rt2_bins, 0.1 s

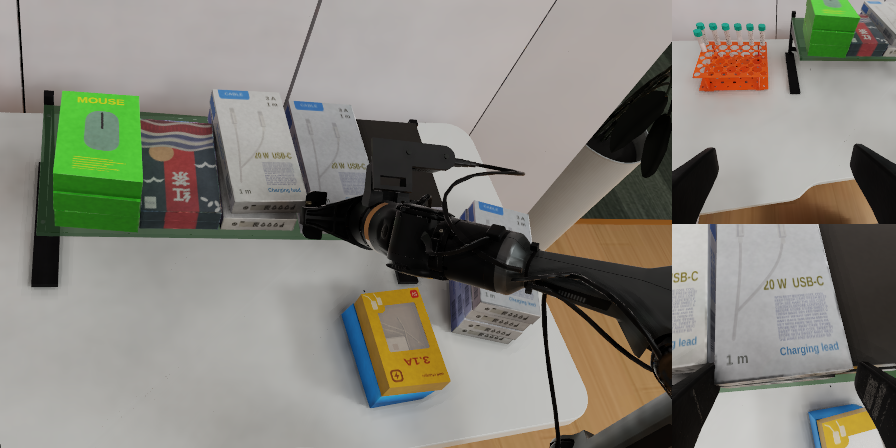R 364 -160 191, 67 -11 -74, -15 -99 1, 99. L 101 293 267, 84 -13 -53, -12 -99 6, 100. Camera -110 200 859, 52 -38 -76, -25 -92 29

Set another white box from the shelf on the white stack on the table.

0 128 129 128 128 129 130 0 128 128 128 128 128 128 0
